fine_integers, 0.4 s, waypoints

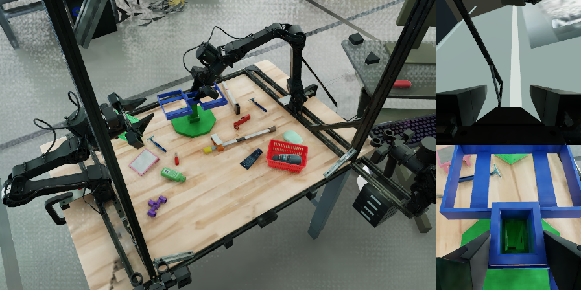R 181 -27 150, 11 69 -71, 98 -17 -1, 42. L -36 245 370, -16 -92 36, 95 -4 30, 56. Camera -791 462 1036, 57 -36 -74, -53 -85 0
18100,-2725,15034,-19376,-16200,-7800,4202,-3626,24511,37003,11132,6596,-12260,5598

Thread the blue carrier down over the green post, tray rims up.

18120,-2672,10532,-19328,-16129,-7836,0,-3672,24519,37026,11179,6646,-12273,5590
